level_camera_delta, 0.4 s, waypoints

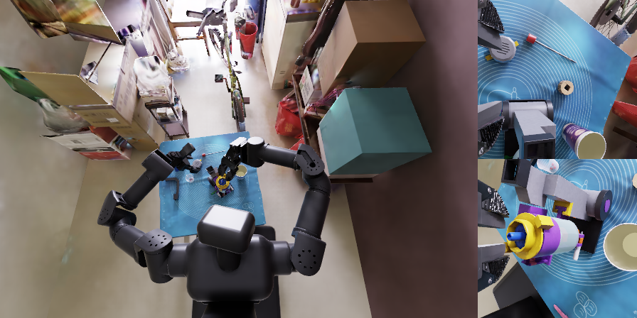R -86 1058 296, -32 88 -36, 77 2 -63, 20. L -265 1116 395, 36 89 28, 59 2 -81, 64. Camera 1341, -1 94 35, 100 1 0

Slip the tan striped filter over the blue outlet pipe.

R500500500500500500501 L569572601492514509501
